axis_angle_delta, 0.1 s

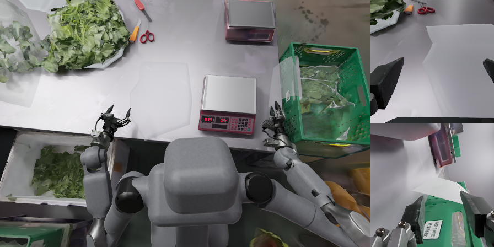R 415 -465 93, 98 -8 -17, 16 -13 98, 44. L 419 336 128, 93 -25 -28, -25 -97 3, 88. Camera -13 37 1075, 33 -2 -94, -4 -100 1

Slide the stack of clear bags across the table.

right position: -1.8 0.9 1.4; rotation: 0.99 -0.06 0.15 9.7; gripper: 4.5
